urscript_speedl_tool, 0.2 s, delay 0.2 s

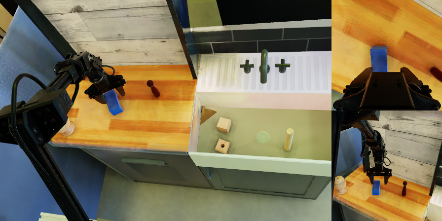R -327 677 398, -2 100 3, 95 1 32, 46. Camera 828, -24 87 43, 97 26 0

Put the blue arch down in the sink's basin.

speedl(in_tool([0.003, 0.001, -0.003, -0.01, 0.01, 0.00]), a=5)
rq_move(38)
